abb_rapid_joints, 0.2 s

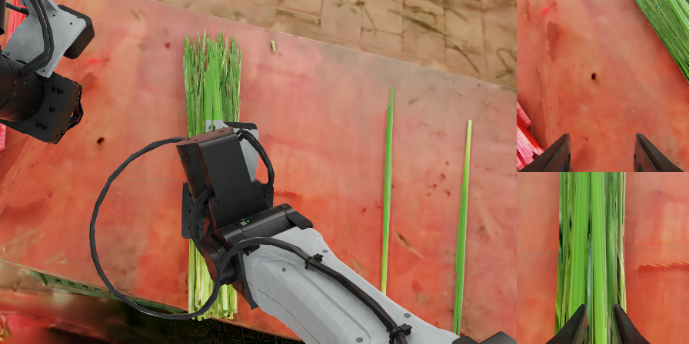R joints 37 89 48 -12 15 19, 329 17 90, 62 15 -77, 23 -97 0, 17. L joints 13 81 69 -50 13 23, 342 219 186, 49 -12 -86, -23 -97 0, 42. Camera 4 -9 718, 51 -2 -86, 19 -97 13
T_ROB_R: MoveAbsJ [37.3,88.7,48.0,-12.3,14.9,19.0], vmax, fine, tool0;
T_ROB_R: g_MoveTo 16.6;
T_ROB_L: MoveAbsJ [12.8,81.2,68.8,-49.9,12.9,22.7], vmax, fine, tool0;
T_ROB_L: g_MoveTo 41.9;

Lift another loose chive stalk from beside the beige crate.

T_ROB_R: MoveAbsJ [36.6,82.7,48.0,-12.8,14.4,18.9], vmax, fine, tool0;
T_ROB_R: g_MoveTo 25.8;
T_ROB_L: MoveAbsJ [10.5,82.4,69.6,-51.1,19.2,33.7], vmax, fine, tool0;
T_ROB_L: g_MoveTo 42.0;
